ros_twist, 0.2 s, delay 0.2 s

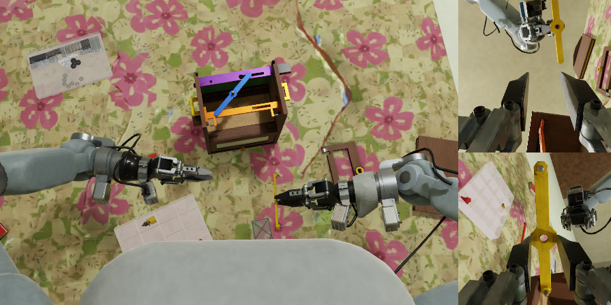R 238 -112 243, -5 96 -26, 29 26 92, 26. L 294 51 262, -13 -99 2, -15 0 -99, 29. Camera 97 6 1200, 26 0 -97, -2 -100 0

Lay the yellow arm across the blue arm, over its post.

right_twist: {linear: {x: 0.029, y: 0.125, z: 0.031}, angular: {x: 0.34, y: -0.14, z: 0.12}}
right_gripper: {position: 0.000}
left_twist: {linear: {x: 0.000, y: 0.000, z: 0.000}, angular: {x: 0.00, y: 0.00, z: 0.00}}
left_gripper: {position: 0.030}
